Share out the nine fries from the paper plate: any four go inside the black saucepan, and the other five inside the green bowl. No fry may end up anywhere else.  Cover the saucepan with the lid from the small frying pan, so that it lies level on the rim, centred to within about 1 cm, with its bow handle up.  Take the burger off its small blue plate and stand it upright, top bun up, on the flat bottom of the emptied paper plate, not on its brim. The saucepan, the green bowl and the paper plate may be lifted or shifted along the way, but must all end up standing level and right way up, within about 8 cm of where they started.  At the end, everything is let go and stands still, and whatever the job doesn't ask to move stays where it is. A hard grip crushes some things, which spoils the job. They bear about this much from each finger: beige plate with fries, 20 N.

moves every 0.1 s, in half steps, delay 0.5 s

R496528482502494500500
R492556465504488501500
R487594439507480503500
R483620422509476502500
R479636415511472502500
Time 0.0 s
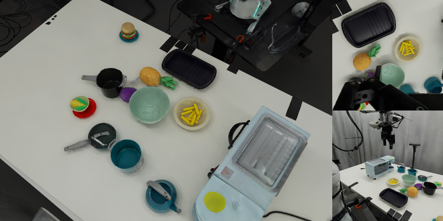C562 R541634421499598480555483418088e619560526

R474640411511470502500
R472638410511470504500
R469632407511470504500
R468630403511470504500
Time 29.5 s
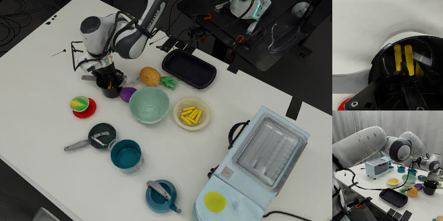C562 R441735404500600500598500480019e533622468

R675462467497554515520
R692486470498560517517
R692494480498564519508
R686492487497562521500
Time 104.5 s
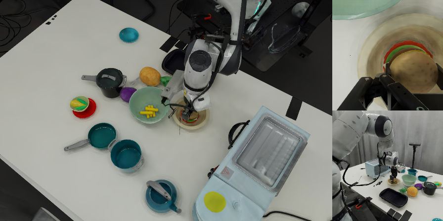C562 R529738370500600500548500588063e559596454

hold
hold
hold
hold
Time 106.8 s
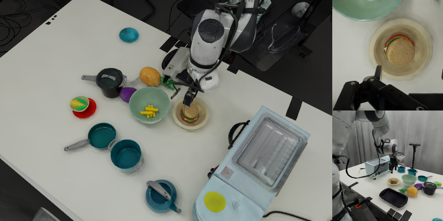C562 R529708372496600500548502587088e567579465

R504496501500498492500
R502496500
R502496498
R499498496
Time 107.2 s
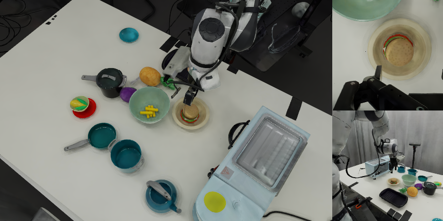C562 R529708372497600500548501588088e567579465

R499500494
R499500494
R499500496
R499502496
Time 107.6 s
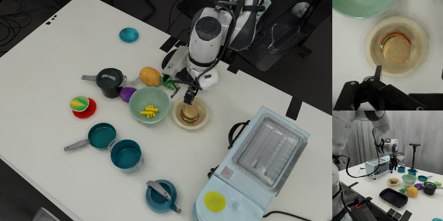C562 R530708373500600500547499588088e567579466

R500504498
R500504498
R500504498
R500504498
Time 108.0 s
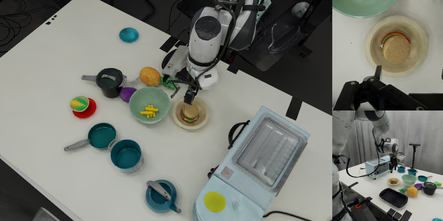C562 R530707373501600500547499588088e567578466

R500504498
R500504498
R500504498
R500504498
R500504498
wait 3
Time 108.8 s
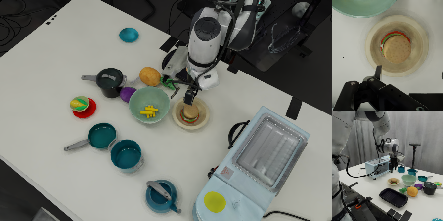C562 R530708373501600501547499588088e566579466

done
